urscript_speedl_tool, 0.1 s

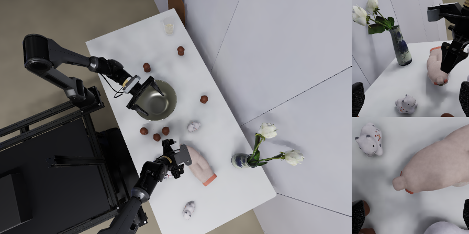R 9 823 30, 36 89 29, 32 17 -93, 99. L -90 716 228, 77 17 -61, -63 27 -73, 95. Camera 953, 0 97 23, 100 0 0

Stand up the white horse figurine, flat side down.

speedl(in_tool([-0.090, 0.111, -0.030, 0.03, -0.31, 0.45]), a=5) # right
rq_move(1) # right
speedl(in_tool([0.000, 0.000, 0.000, 0.00, 0.00, 0.00]), a=5) # left
rq_move(10) # left
